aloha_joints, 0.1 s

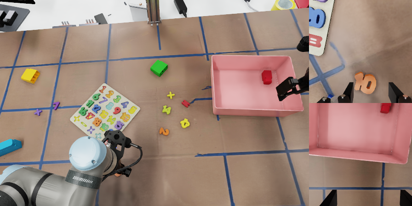R joints 67 -101 114 -104 -90 -23, 427 -410 251, 0 0 -100, 0 -100 0, 87. L joints -106 -86 -144 -40 90 8, 272 159 48, -1 0 -100, -41 -91 0, 54. Camera 186 -21 808, 41 4 -91, -4 -100 -6
[-1.850, -1.497, -2.513, -0.705, 1.576, 0.148, 0.61, 1.173, -1.755, 1.985, -1.812, -1.575, -0.399, 1.00]

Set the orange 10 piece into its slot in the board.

[-1.849, -1.500, -2.521, -0.693, 1.576, 0.145, 0.62, 1.173, -1.755, 1.985, -1.812, -1.574, -0.399, 1.00]
